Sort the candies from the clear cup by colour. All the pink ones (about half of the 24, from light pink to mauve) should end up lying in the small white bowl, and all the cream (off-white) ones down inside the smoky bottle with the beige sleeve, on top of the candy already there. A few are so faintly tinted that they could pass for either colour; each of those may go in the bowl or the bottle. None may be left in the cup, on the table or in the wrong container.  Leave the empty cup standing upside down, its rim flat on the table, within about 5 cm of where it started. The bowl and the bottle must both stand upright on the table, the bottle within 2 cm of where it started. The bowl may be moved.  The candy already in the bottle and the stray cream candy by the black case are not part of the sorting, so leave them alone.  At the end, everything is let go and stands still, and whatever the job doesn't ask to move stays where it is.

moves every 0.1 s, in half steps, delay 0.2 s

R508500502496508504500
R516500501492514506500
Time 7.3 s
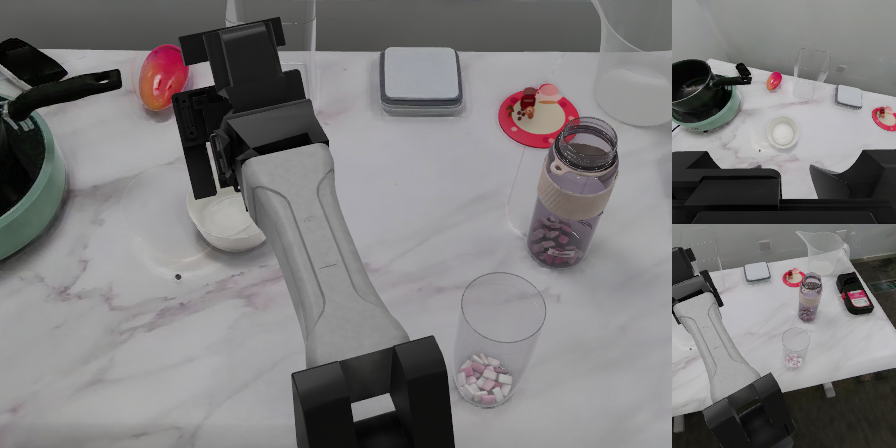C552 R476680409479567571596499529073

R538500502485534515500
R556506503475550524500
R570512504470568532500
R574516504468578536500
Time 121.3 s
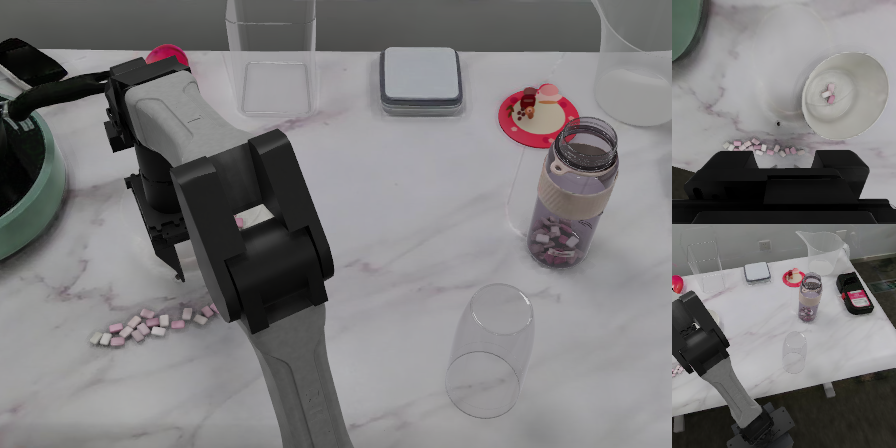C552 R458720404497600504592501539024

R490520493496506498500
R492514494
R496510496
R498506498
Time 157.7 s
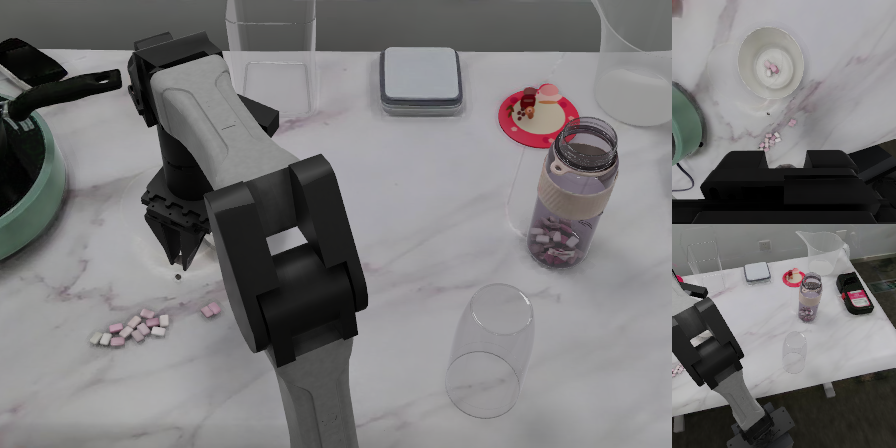C552 R458702399494599508589509455012

R625416585530498496490
R637434582530498492490
R651456575525496486490
R660468569523496483490
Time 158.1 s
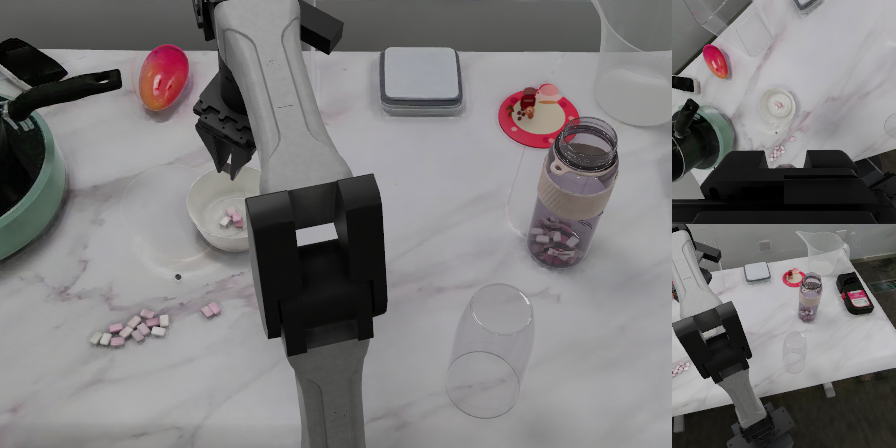C552 R474681413492596528585521452012

R666480558521496479490
R670486554521496475490
R673488540516496473490
R676488529514498471490
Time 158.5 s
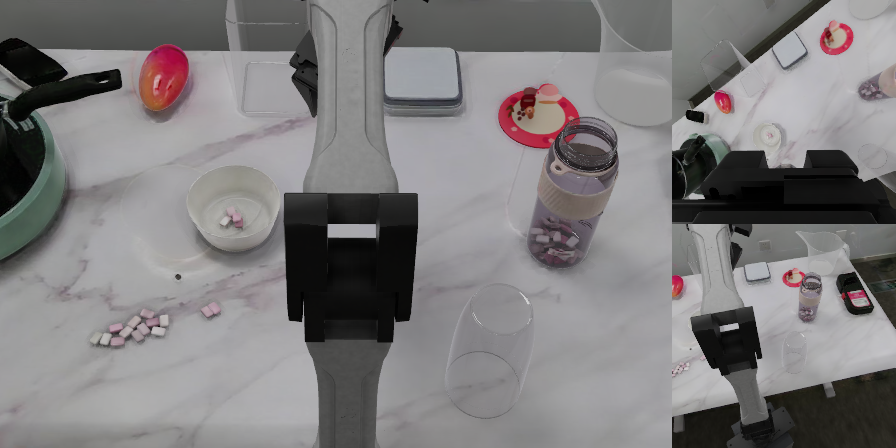C552 R499672423500590544585523452012

R679492517512500467490
R683494509510500467490
R682500493506502466490
R683504485504502464490
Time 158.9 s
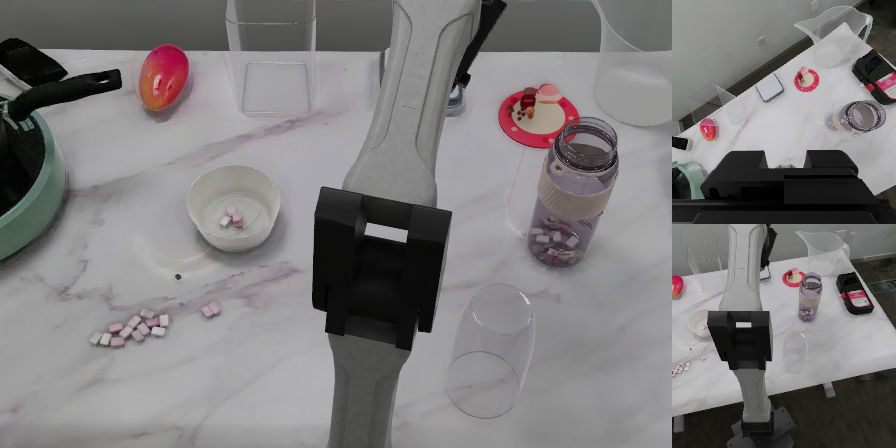C552 R527667427514583554585518451012

R679520477498504466490
R674538467490504471490
R625574484485502485490
R579602509480500497490
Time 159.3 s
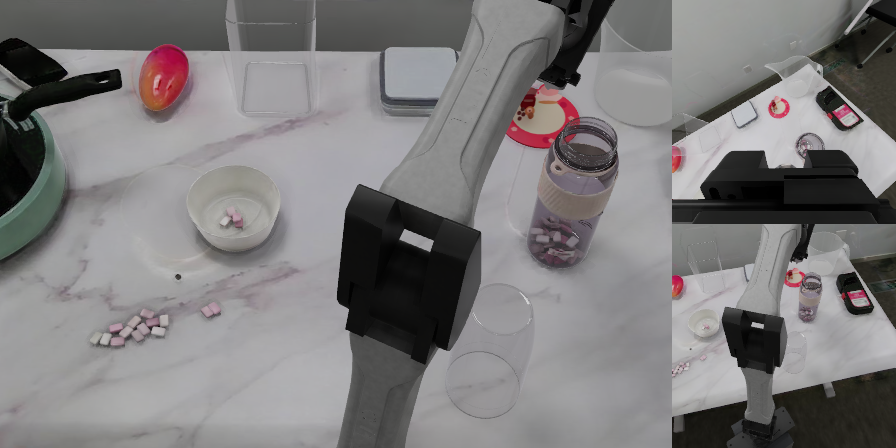C552 R556663425532573560584507447012

R535608520478498507490
R515596521483498509490
R509568513488498507490
R505546510490498505490
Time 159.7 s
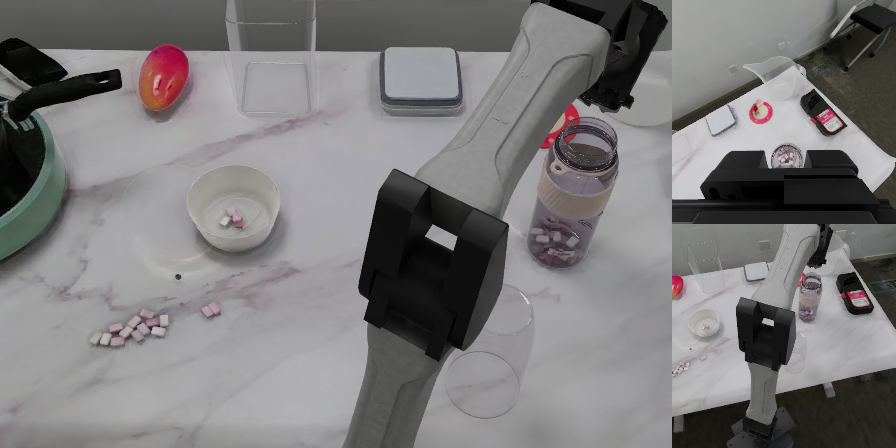C552 R568672425536575556583502444012

R503542510492496504514
R505542510492498504514
R504542508492498504513
R504542506490498505500
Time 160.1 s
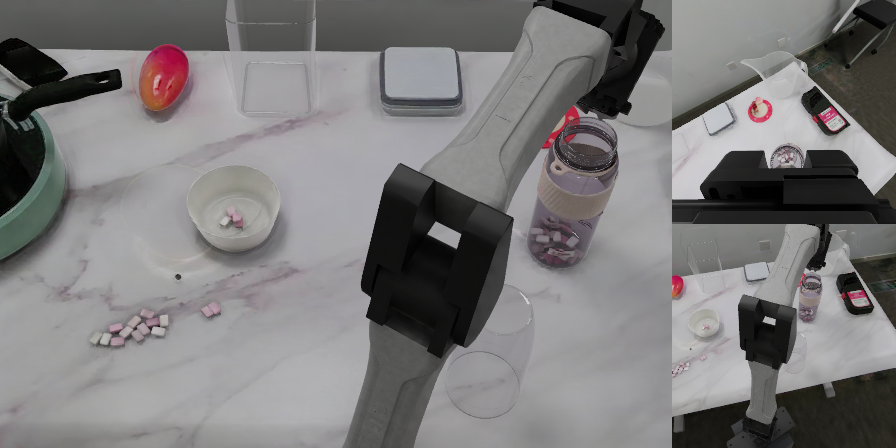C552 R568674426536575555583502444020

R504542506490498505500
R504542506490498505500
R504540506490498505500
R504540506490498505500
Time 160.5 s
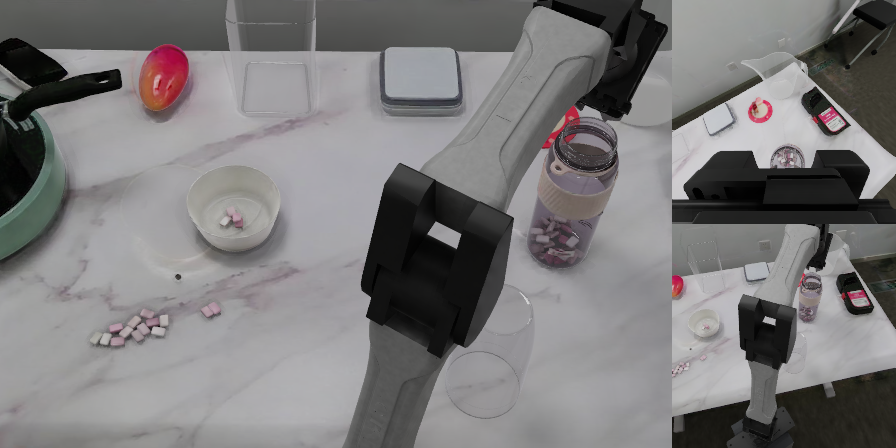C552 R568674426536575555583502444025

R504534504492498504500
R502524502494498502500
R502520502
R502520500
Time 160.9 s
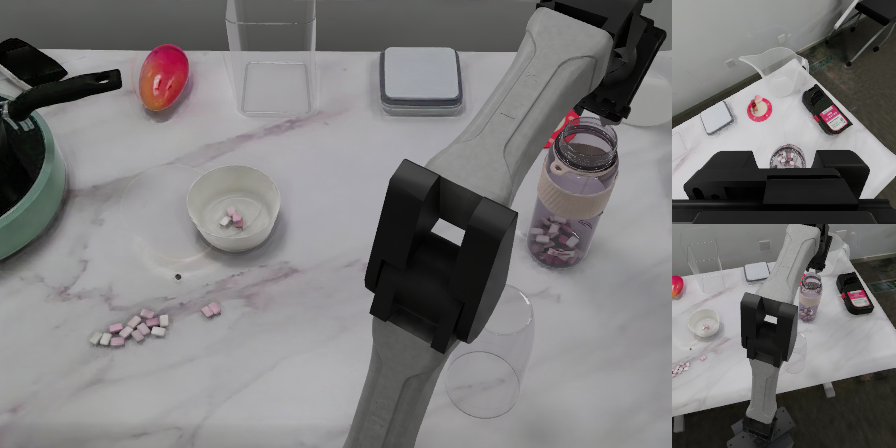C552 R569677427535577554583502444025

R502520502
R502520502
R502520502
R502520502
R502520502
R502518500
R502514500
R500508498
R500506498
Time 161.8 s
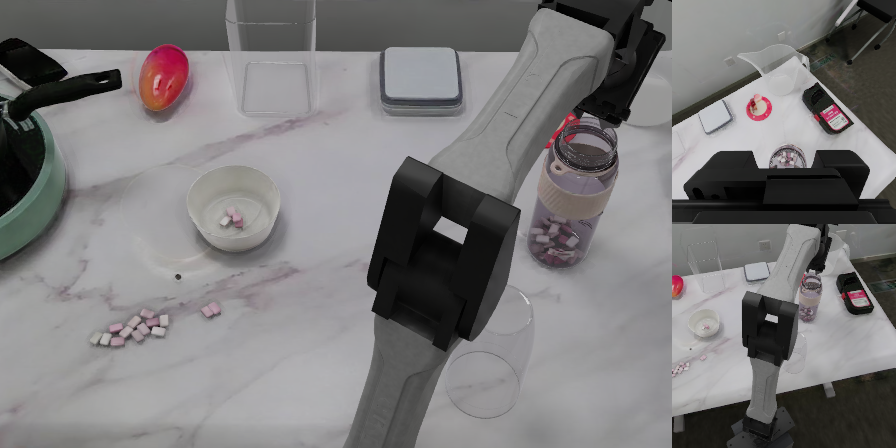C552 R569679427534578553583502444025

R500506498
R500506498
R500506498
R500506498
R500506498
R500504498
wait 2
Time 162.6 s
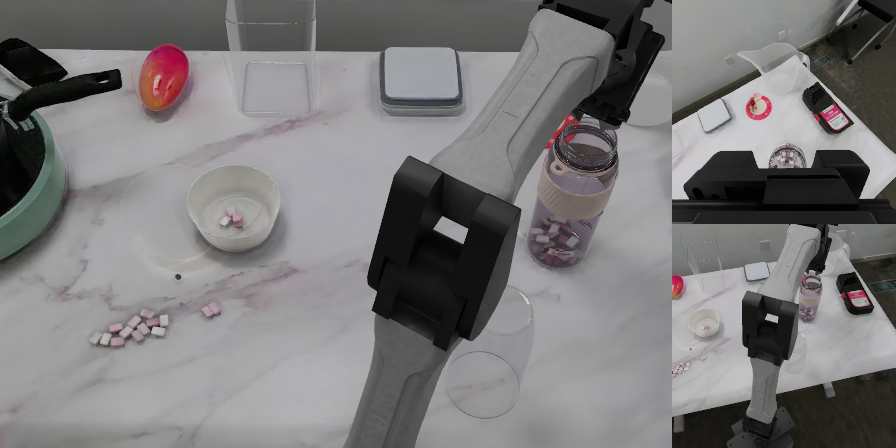C552 R569679427534578553583501445025

R495464490508500496500
R489428483515500489500
R451422491503476484500
R416418503493450476500
R387434519484424469500
R380448529482410463500
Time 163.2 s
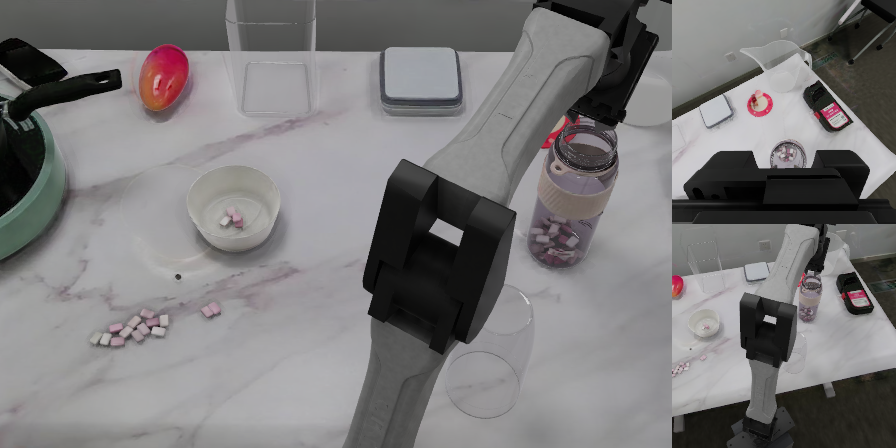C552 R564678425531580552587499450025

R381468517478404461500
R385472515482400459500
R388476509484398459500
R388486497482396461500
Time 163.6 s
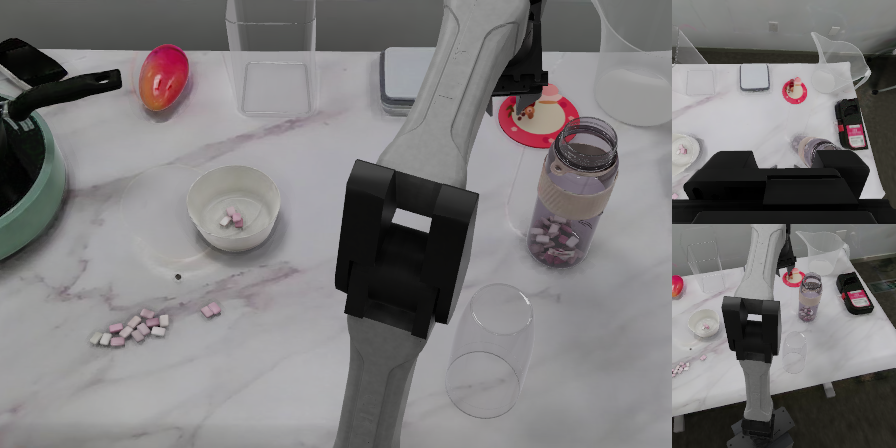C552 R541677429516585550598483497025

R389494489482396463500
R391496489484394465500
R391500483486394467500
R391504481490392467500
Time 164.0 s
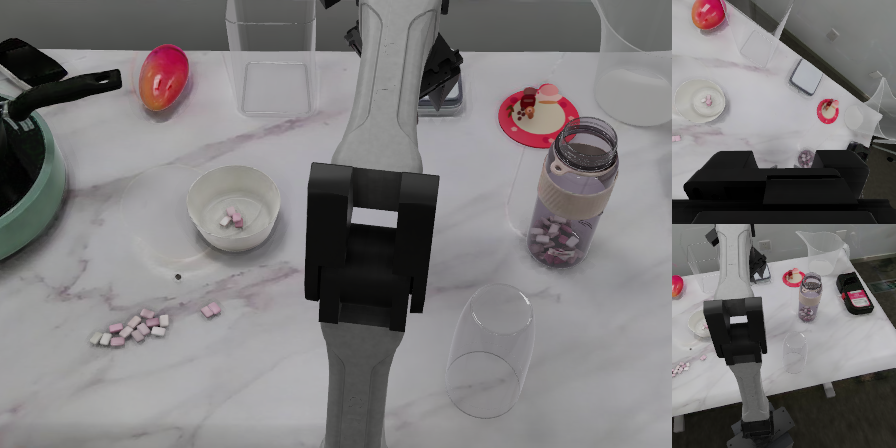C552 R520681430504591542580472553025

R390510473492392468500
R392514470492392472500
R394522466494392474500
R394528464495392476500
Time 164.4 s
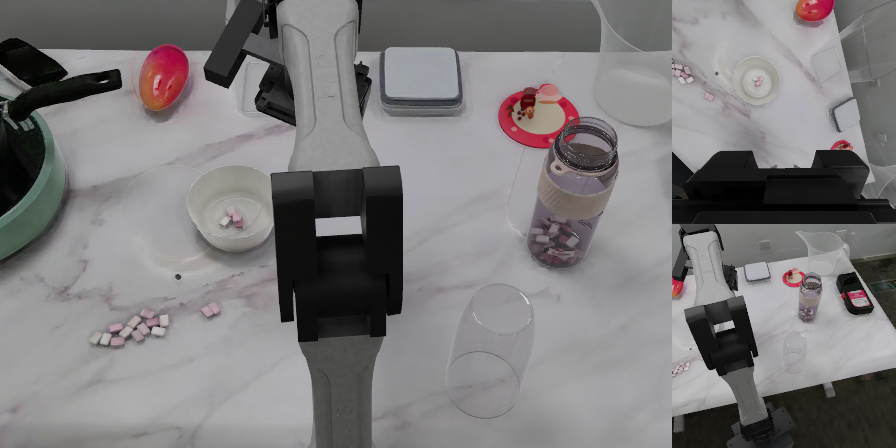C552 R500689424496596529533474591025

R395540450495390478500
R394548444495390480500
R404562438491400483500
R410572437489410487500
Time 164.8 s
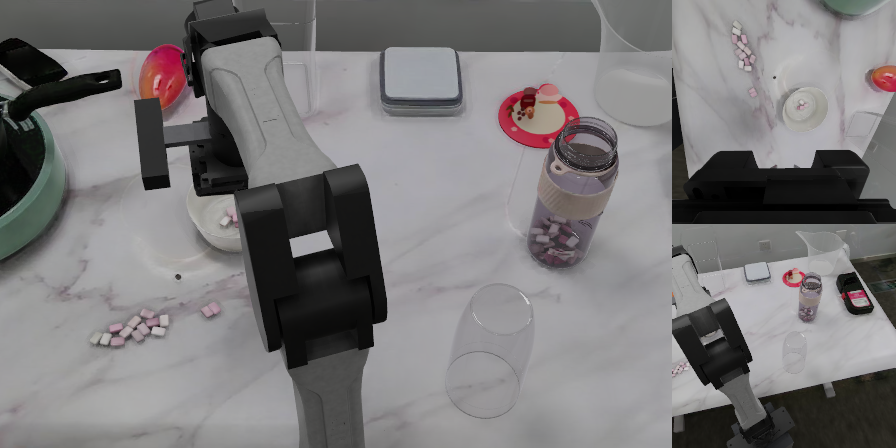C552 R481700415494599516474483595025

R437572456489442491500
R458566470492468494500
R475552489496488498500
R486550493494498496500
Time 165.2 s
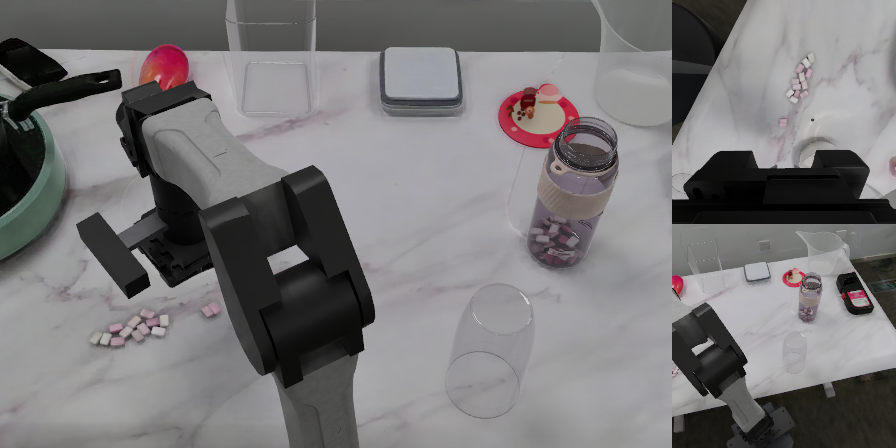C552 R468714404498600504435495576025

R490536495
R490526499
R492518496500504500500
R492514496
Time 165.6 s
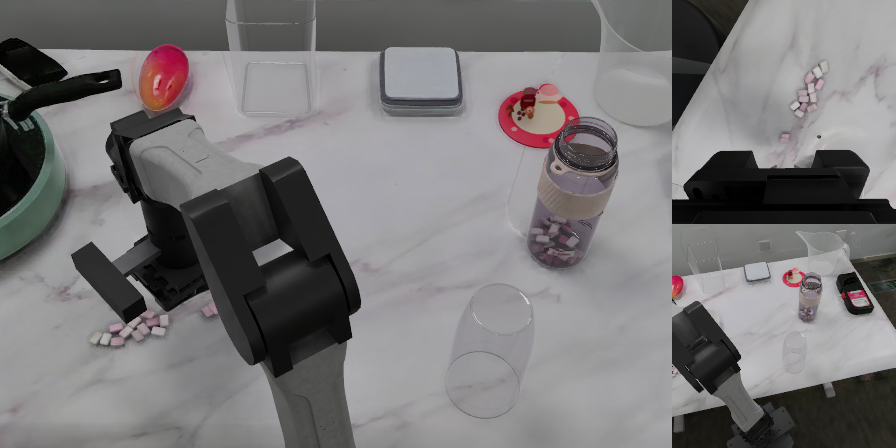C552 R466723402500600500432500573025

R494508500500506502500
R496502502502506502500
R498498502502506502500
R498498502502506502500
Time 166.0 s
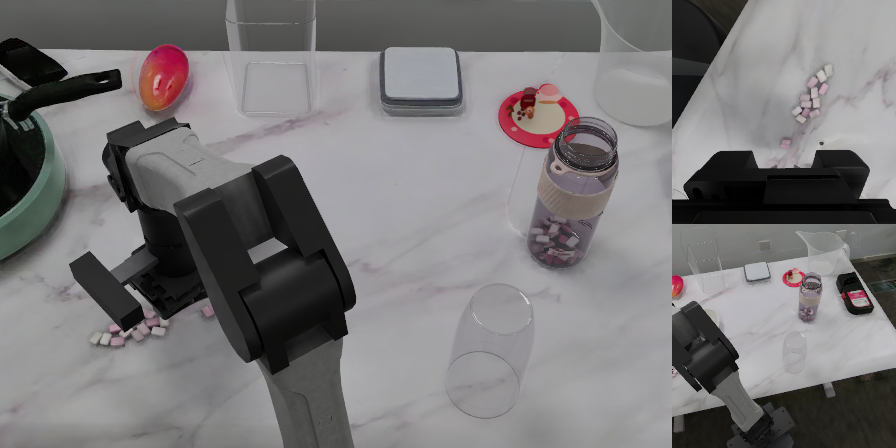C552 R465725401501600499432501573025

R498498502502506502500
R498498502502506502500
R498498502502506502500
R498498502
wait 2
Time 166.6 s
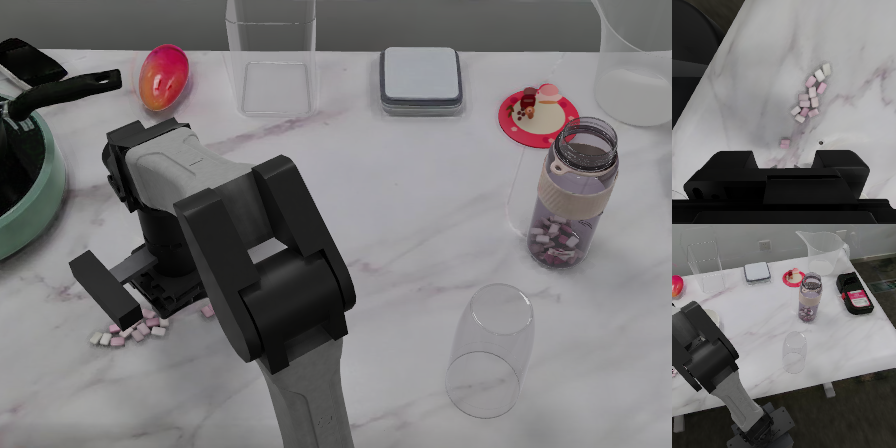C552 R465725401500600500433500574025

hold
R490506495
R483516487500504500500
R481530479496504498500
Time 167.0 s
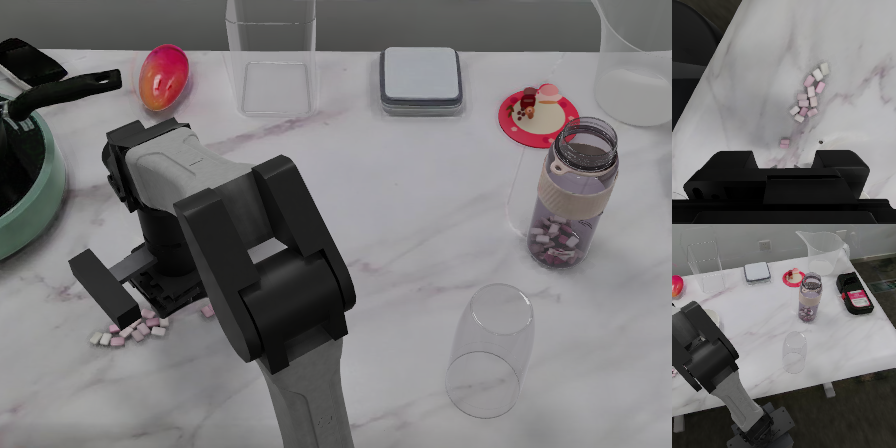C552 R465725402500600500434500575025

R483542477494506496500
R491544483494506496500
R495540486496506496500
R500528492
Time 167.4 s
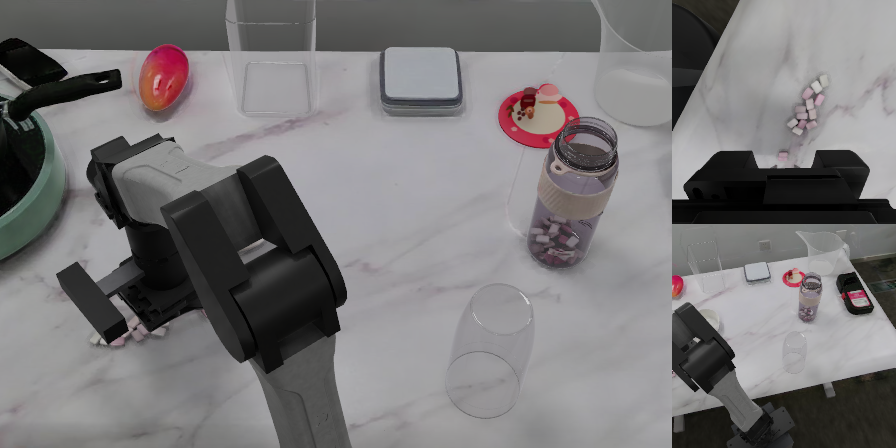C552 R461730399500600500435500576025

R500522496
R502514498
R502508500
R502504500
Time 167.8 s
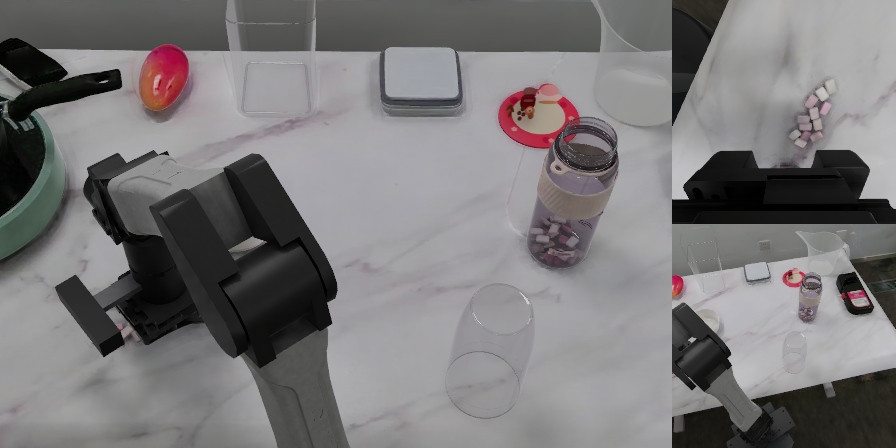C552 R461734398501600499437501577025

R500504500
R500504500
R500504500
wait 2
R500502500498500500475
R500502500498500500475
R502500500498500500488
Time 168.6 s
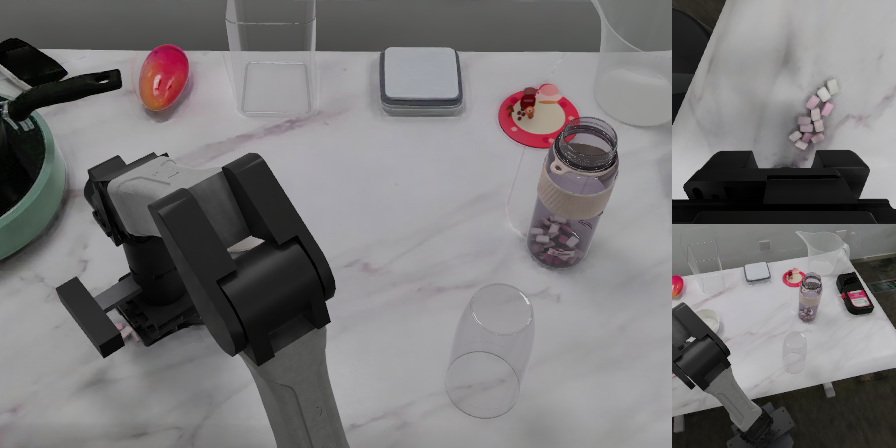C552 R461735398501600499437502578019

R502500500498500498489
R502500500500500498489
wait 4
R496472506506500506490
R491444513515500511490
R494402526519516515490
R498364538521532519490
R502368562530562526490
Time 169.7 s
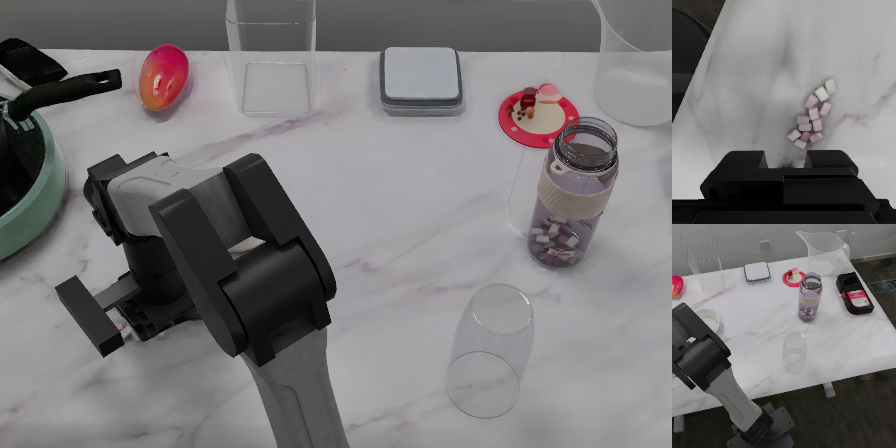C552 R461733398501600499437501578012

R509390580534586534490
R525426577530604538490
R528446572526610540490
R528456568525610545490
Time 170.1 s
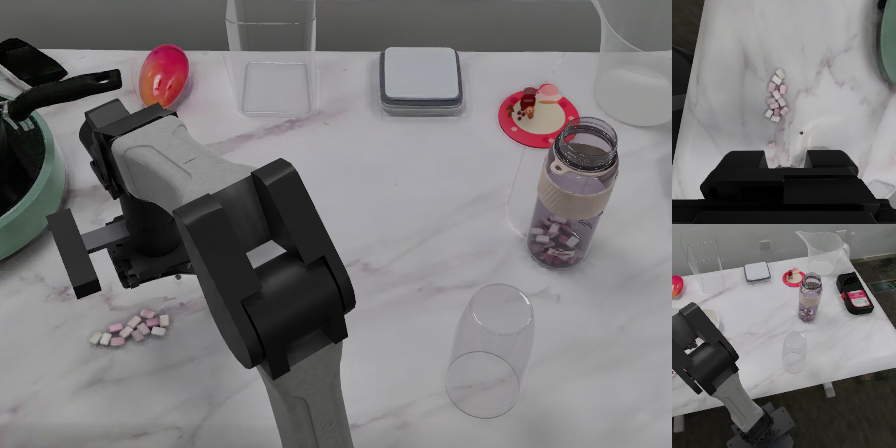C552 R460719406492599511462487592012

R526458569523610549490
R526462571521610553490
R524464569519610555490
R524470569518608559490
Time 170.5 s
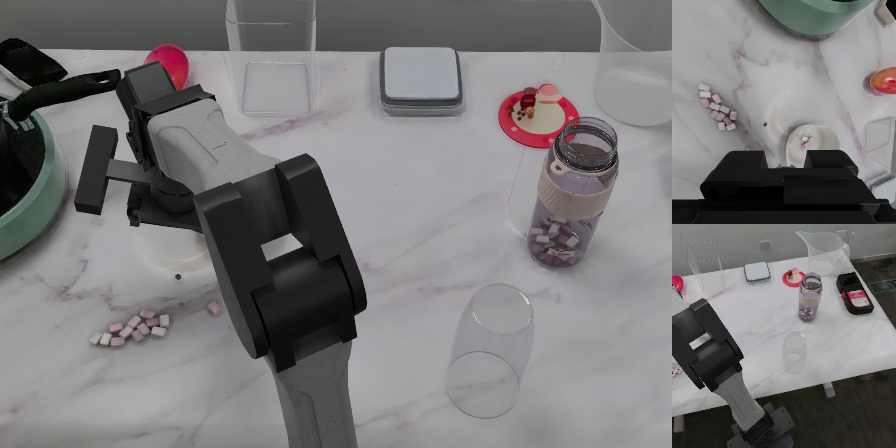C552 R464716417484594530519473594012

R524476569516604561490
R520502565510602564490
R517532557502600564490
R503570524489574549490
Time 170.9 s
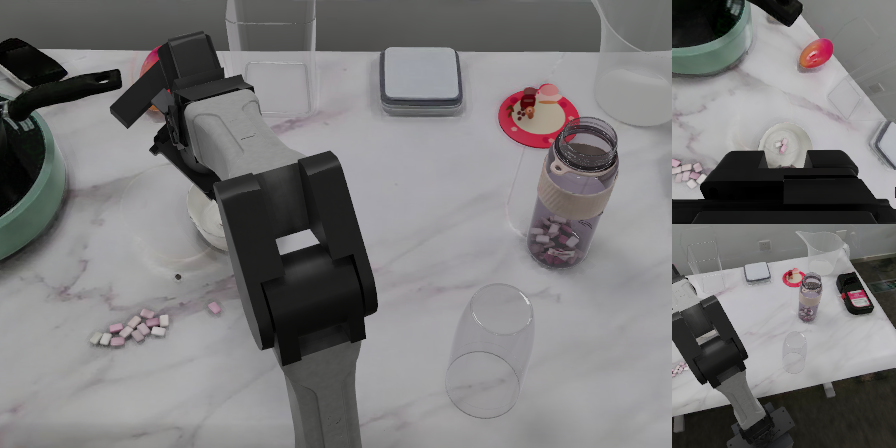C552 R466712431480583552571476566012

R494596492478550531490
R491580481479528517490
R495552484487518511490
R496522492494510506490
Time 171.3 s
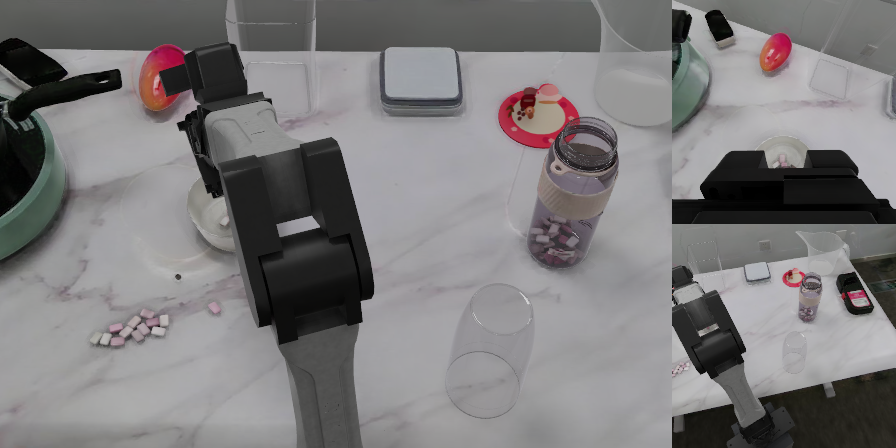C552 R466722436481581556593496537012

R496508498498506504490
R498506498500504502514
R498504498500502502513
R500504498500500500512
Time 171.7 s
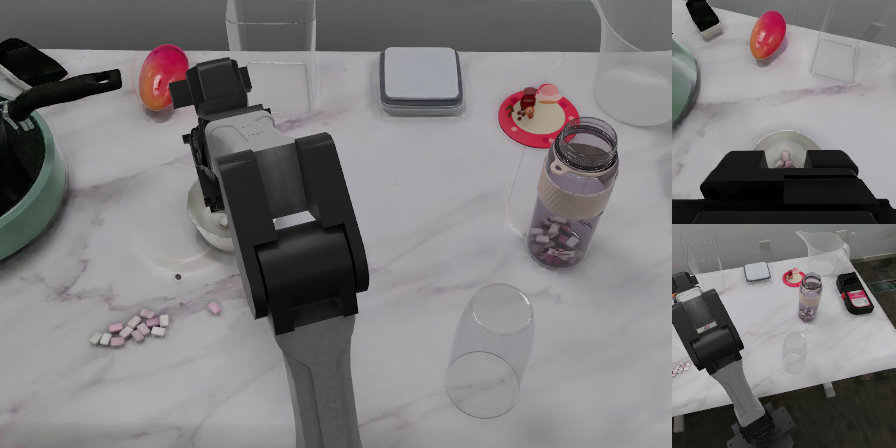C552 R466727435482582554595501531012

hold
hold
hold
hold
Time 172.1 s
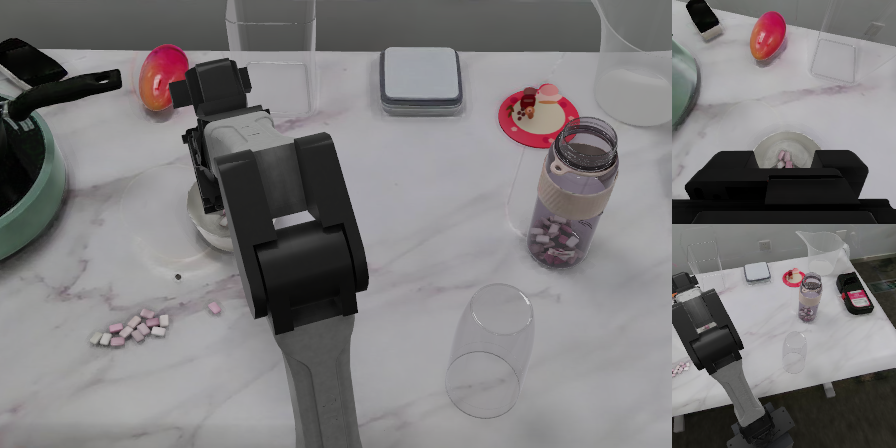C552 R465727435482582554595501531024

hold
hold
hold
R498464506510500503500
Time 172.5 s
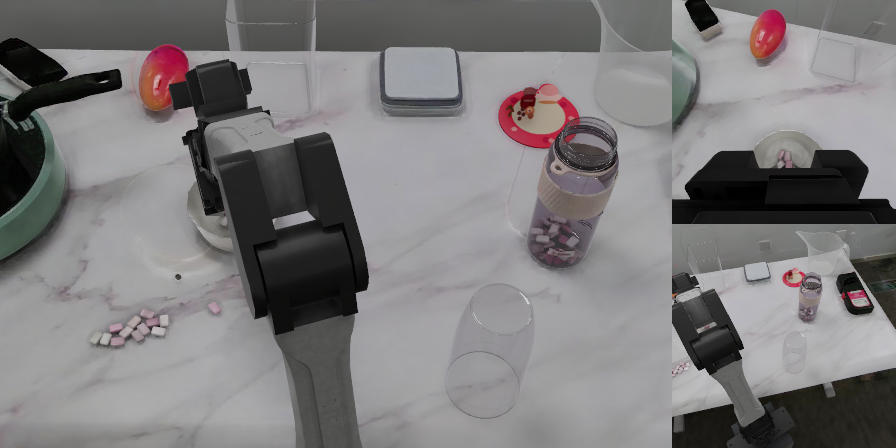C552 R466728435482582554595501531024

R497428510518500507500
R502392492510486495500
R504358474503474484500
R506360462496448470500
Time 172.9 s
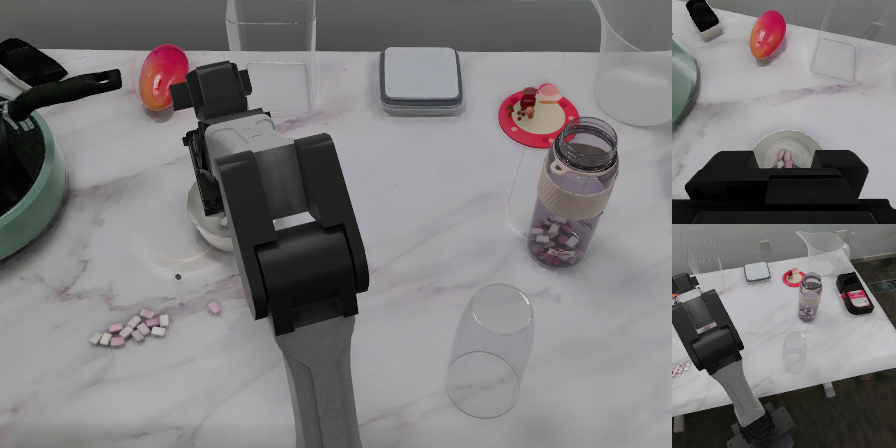C552 R466727434482583553595501531024

R507372457496430462500
R515404443489414459500
R520426437484408459500
R510462441478410467505
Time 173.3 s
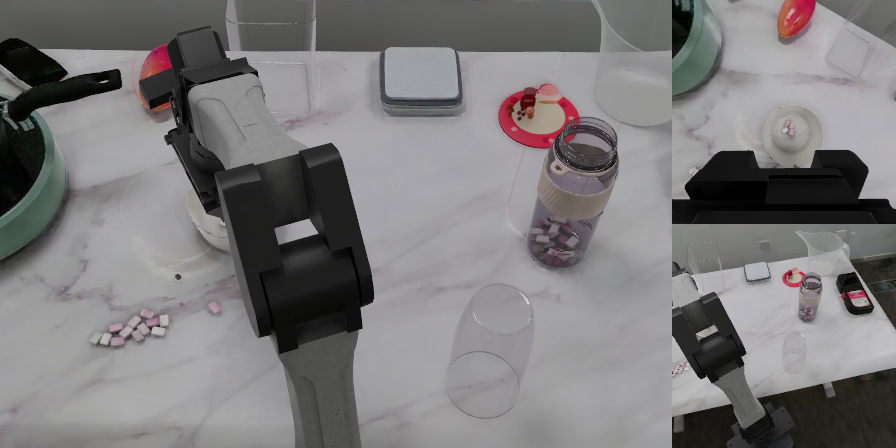C552 R468714421486593534584493553024

R499490448474416473505
R484524471481442483500
R475552489485466489500
R480554497490486495500
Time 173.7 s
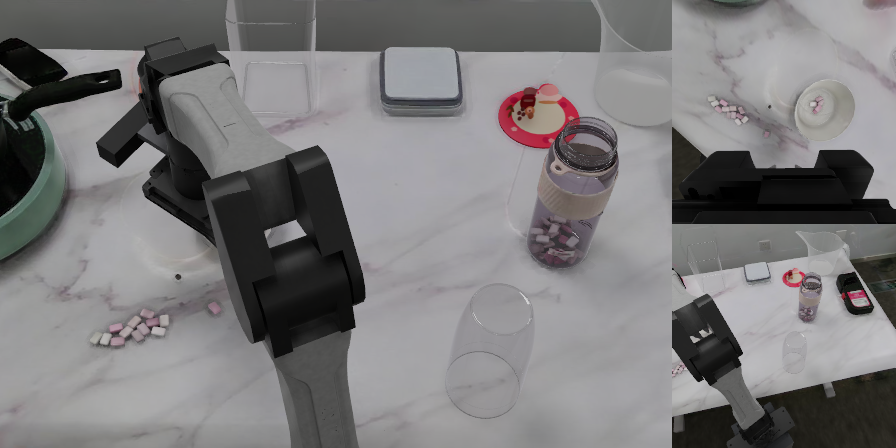C552 R470712406495599510553495585028

R488548493492496496500
R494534492494498498500
R494524494
R494516496498502500500
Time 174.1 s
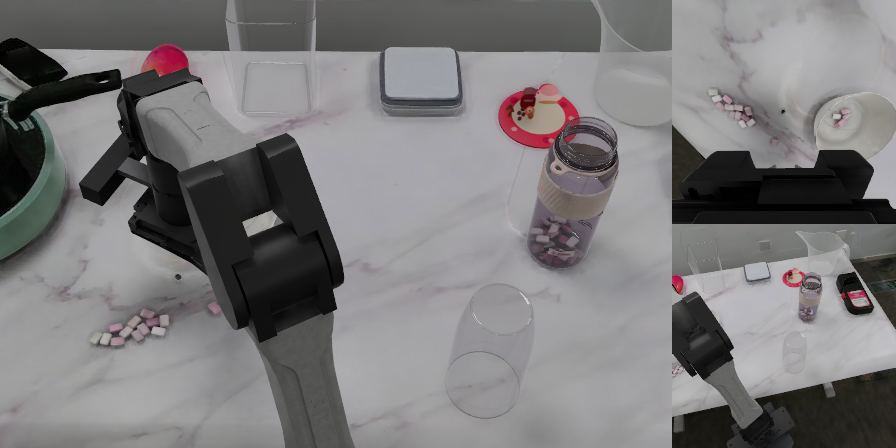C552 R466721404498600502544499590028

R494512496
R494506496
R496502498
hold
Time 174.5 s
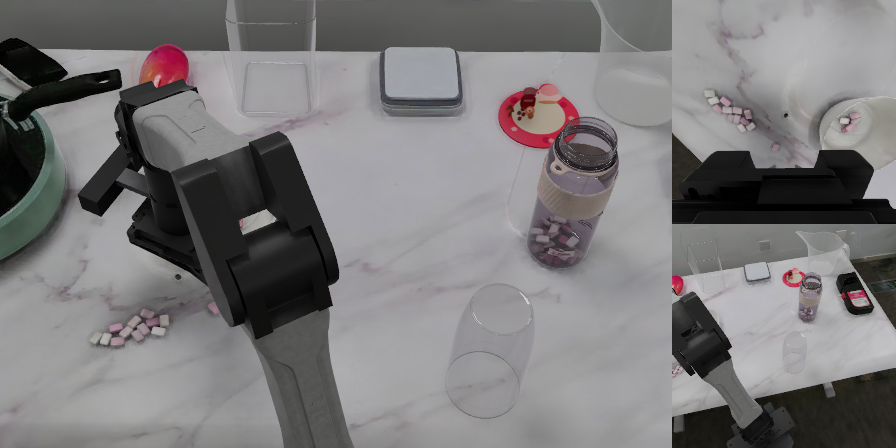C552 R465725404498600501544500590028

hold
hold
R496508492498526500500
R491516485498550500500
R489532483496546498500
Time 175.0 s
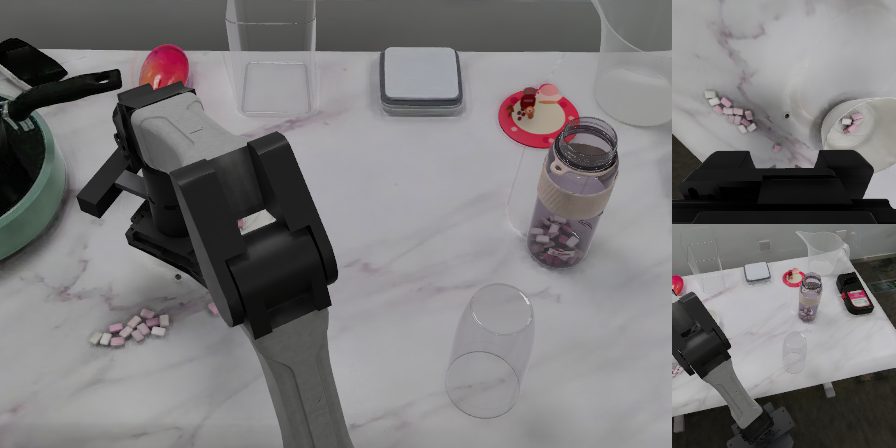C552 R465725403498600501545500589028

R489540483494532498500
R491540485494518496500
R491534487496510498500
R494524492498506498500
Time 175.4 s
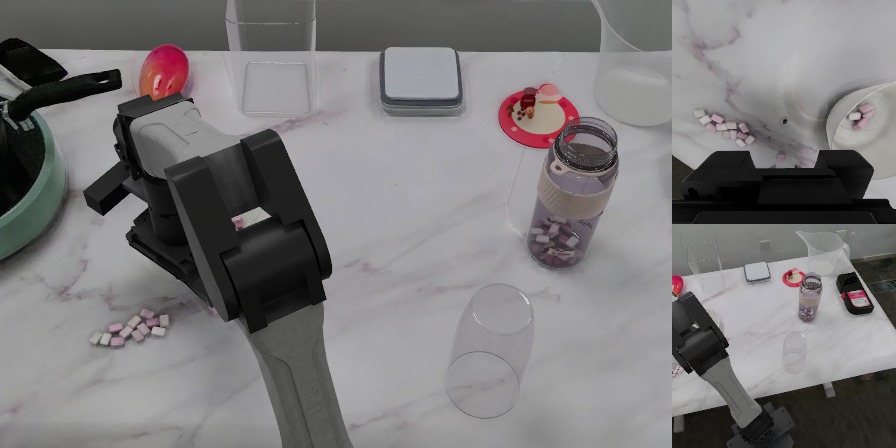C552 R463730402499600499561501579028

R498516496
R500508498
hold
hold
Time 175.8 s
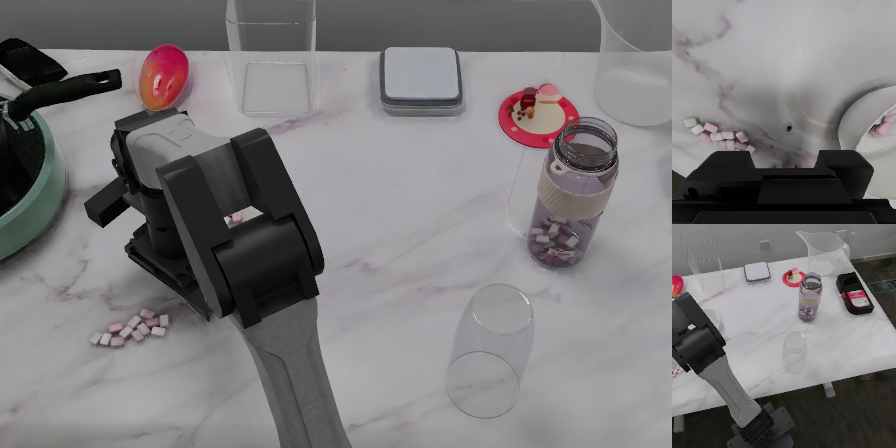C552 R462734401500600498563502577028

hold
R500500500500502500472
R500500500500502500472
R500500500500502500486
